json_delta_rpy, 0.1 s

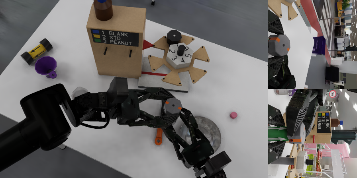R 442 15 133, 61 79 -1, 79 -61 0, 32. L 442 5 170, 52 -80 -29, -84 -54 -1, 48. Camera 158 -4 826, 39 19 -90, 43 -90 0

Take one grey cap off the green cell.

{"right": {"position": {"x": 0.3, "y": -0.3, "z": -0.5}, "rotation": {"roll": -0.1, "pitch": 0.1, "yaw": -3.0}, "grip": 0.21}, "left": {"position": {"x": 0.5, "y": 0.7, "z": -0.3}, "rotation": {"roll": 0.0, "pitch": 0.0, "yaw": 3.0}, "grip": 0.37}}
